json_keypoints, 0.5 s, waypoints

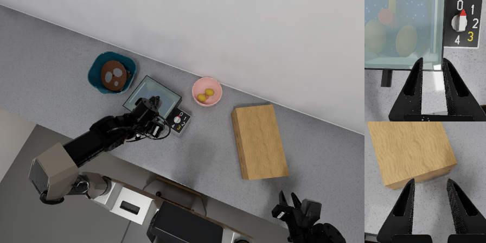R 259 -342 215, 75 14 -64, 18 -98 0, 39. L 331 206 217, 50 -9 -86, -18 -98 0, 24. Camera 204 38 907, 22 9 -97, 38 -92 0
{"right": {"points": [168.7, -358.3, 292.0, 253.7, -312.6, 214.8, 264.3, -370.8, 214.7]}, "left": {"points": [271.4, 216.8, 320.7, 327.2, 184.1, 217.3, 335.2, 227.2, 217.3]}}

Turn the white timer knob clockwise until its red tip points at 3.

{"right": {"points": [168.8, -358.3, 292.0, 253.5, -312.0, 214.6, 264.4, -371.5, 214.5]}, "left": {"points": [331.9, 151.1, 261.4, 371.9, 120.6, 150.3, 380.3, 163.5, 150.2]}}
